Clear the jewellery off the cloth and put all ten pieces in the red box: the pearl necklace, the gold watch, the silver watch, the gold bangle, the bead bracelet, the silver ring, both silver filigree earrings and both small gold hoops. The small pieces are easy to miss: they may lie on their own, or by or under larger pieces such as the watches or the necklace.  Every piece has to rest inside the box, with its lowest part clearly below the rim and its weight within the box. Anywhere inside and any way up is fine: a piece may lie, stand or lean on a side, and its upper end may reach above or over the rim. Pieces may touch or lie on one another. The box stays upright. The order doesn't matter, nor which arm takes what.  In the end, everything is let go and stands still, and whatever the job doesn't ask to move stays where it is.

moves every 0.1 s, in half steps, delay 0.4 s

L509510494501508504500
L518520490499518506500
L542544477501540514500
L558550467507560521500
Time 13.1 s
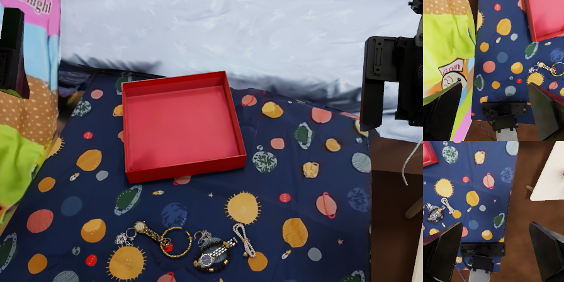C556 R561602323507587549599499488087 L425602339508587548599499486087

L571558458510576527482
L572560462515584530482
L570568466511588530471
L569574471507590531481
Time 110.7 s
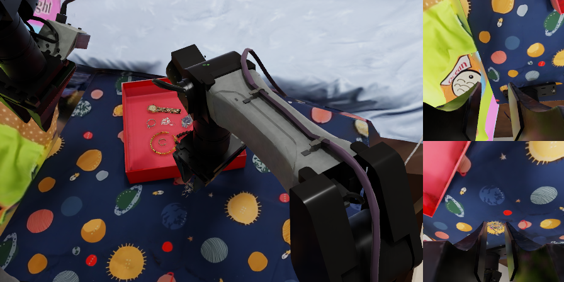C556 R491649333496600508572508431022 L429628344500599512589505455035

R479488627545478519490
R470524635551478518490
R461552652555478517490
R468592624539478510490
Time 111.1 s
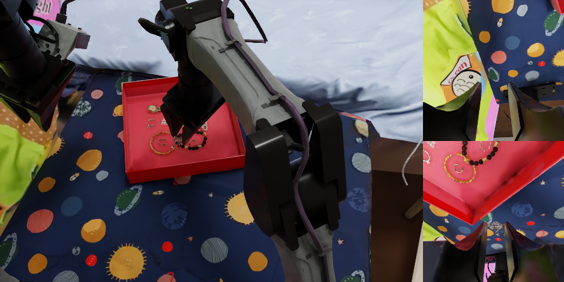C556 R486646354494599513577513437022 L429628344500599512589505455035

R477616593523480501490
R489602560512484497490
R495576542508488498490
R498540529508492500490
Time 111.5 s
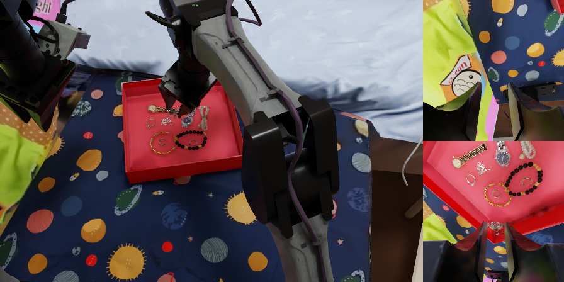C556 R481653370485594531580530448022 L429628344500599512589505455035

R501518524510494500490
R504508520508494500514
R505506515506496501514
R505506513506496499512
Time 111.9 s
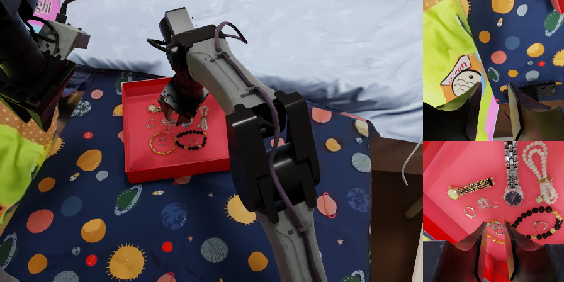C556 R480668375485594530583529452022 L429628344500599512589505455035

R505506513506496499500
R507504513506496499500
R507506513504496499500
R506506511
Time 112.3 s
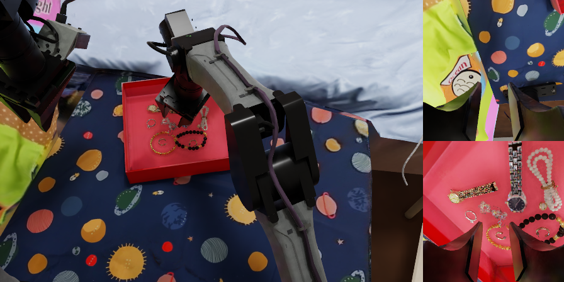C556 R479669376484594532583530453035 L429628344500599512589505455035

R506466511508496500500
R508426510511496502500
R527384500513496501500
R543344491515498501500
R581334466505498495500
R609330447496498491500
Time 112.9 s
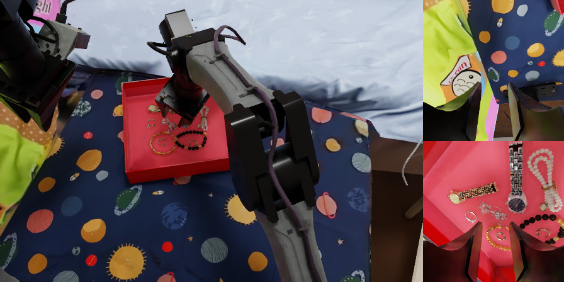C556 R479668376484594531583530453035 L429628344500599512589505455035

R634358428484496485500
R646390409475496481500
R650418389467494479500
R649426384463492479500
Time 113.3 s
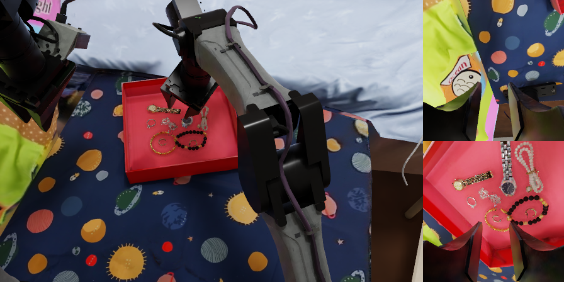C556 R487652374486594532583528453035 L429628344500599512589505455035

R647426386474490485500
R648424390485490489500
R649426386492490492500
R644430393494488491500
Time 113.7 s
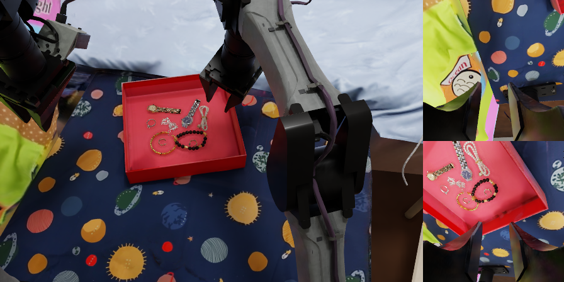C556 R509642363494598517584514447035 L429628344500599512589505455035

R641442397496488493500
R640454400498486492500
R639466396500486490500
R639468398506486489500
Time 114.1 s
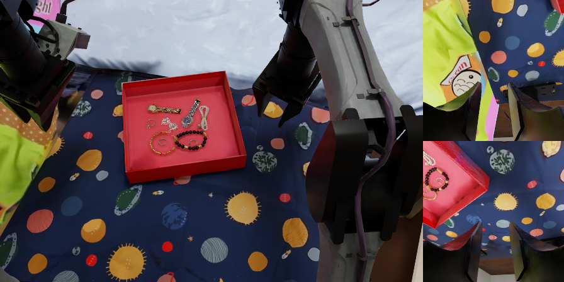C556 R533634349498600510583507445035 L429628344500599512589505455035

R624474410508484488500
R613478426511484485500
R585486451511482485500
R564494466510484488500
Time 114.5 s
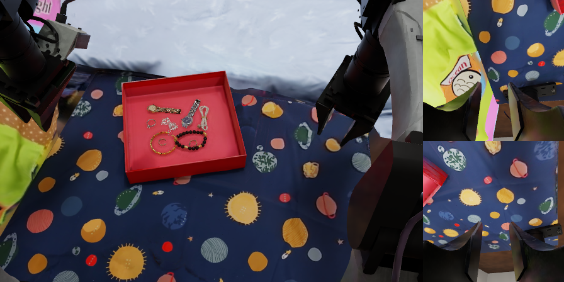C556 R555630334499600507583504444035 L429628344500599512589505455035

R539492481508486488500
R522488489508488490500
R513484493508490490500
R510482492506492490500
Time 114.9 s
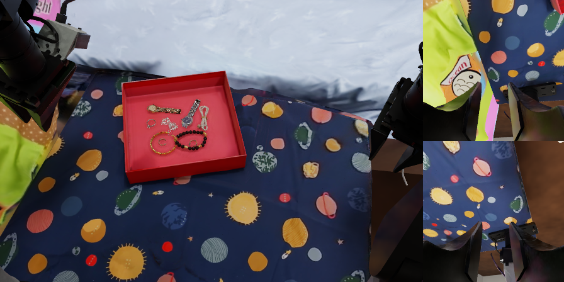C556 R570630325502600509584504446035 L429628344500599512589505455035

R510482492506494490500
R510480492507496492500
R510480492507496492500
R510480492507496492500
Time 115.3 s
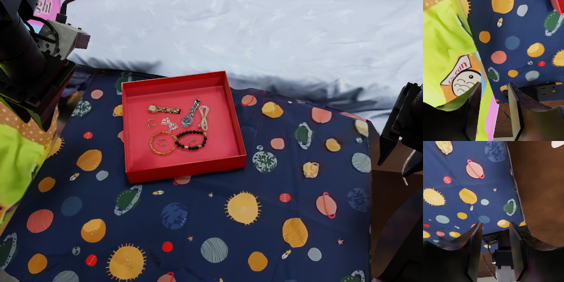C556 R571631324502600510586503449035 L429628344500599512589505455035

R510482492507496492500
R510480492507496492500
R510480492507496492500
R508480492507496492500
R508482492507496492500
R508480492507498492500
R508480492507498492500
R510480492507498492500
R510482492507498492500
R508482492507498492500
R508480492507496492500
R510480492507498492500
R510480492507498492500
R508480492507498492500
R508482492507498492500
R510480492507498492500
R508482492507498492500
R508482492507498492500
R508482492507498492500
R510480492507498492500
R508480492507498492500
R508482492507498492500
R509486494505496493500
R509488494503496493500
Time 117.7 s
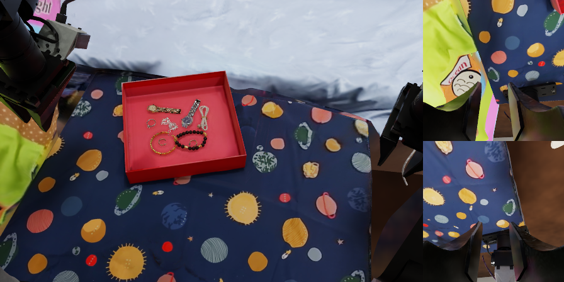C556 R571631324502599510586503449035 L429628344500599512589505455035

R509490494503496493500
R509490494503498493500
R509490494503498493500
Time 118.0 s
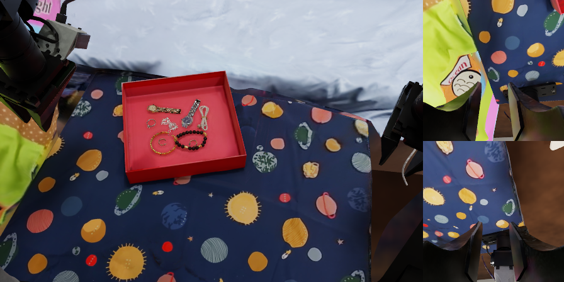C556 R571630324503599511586503449035 L429628344500599512589505455035

done
